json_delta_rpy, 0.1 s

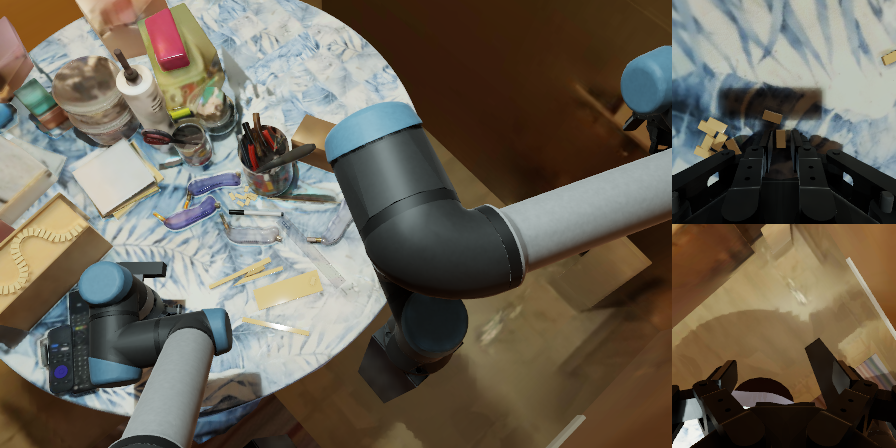R -15 -667 338, 0 0 -100, -79 61 0, 85. L 383 165 29, 0 0 -100, -63 -78 0, 18. Camera -21 18 1106, 29 -24 -93, -64 -77 0

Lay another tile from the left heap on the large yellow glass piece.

{"left": {"position": {"x": -0.2, "y": 0.0, "z": -0.9}}}
